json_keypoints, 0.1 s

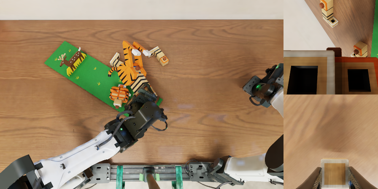R 336 -441 77, 46 -21 -87, -63 -77 -15, 30. L 294 28 161, 88 -12 -47, -33 55 -77, 63. Camera 65 33 784, 33 -1 -95, -1 -100 0
{"right": {"points": [280.8, -416.4, 180.7, 351.4, -421.7, 80.5, 319.8, -460.4, 73.1]}, "left": {"points": [188.8, 43.1, 217.2, 280.1, 51.0, 129.1, 307.8, 5.4, 193.2]}}

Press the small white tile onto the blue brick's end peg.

{"right": {"points": [311.3, -371.4, 201.9, 384.5, -361.5, 106.8, 375.9, -378.4, 100.6]}, "left": {"points": [186.1, 35.5, 209.8, 288.3, 54.8, 146.3, 303.4, 29.3, 177.2]}}
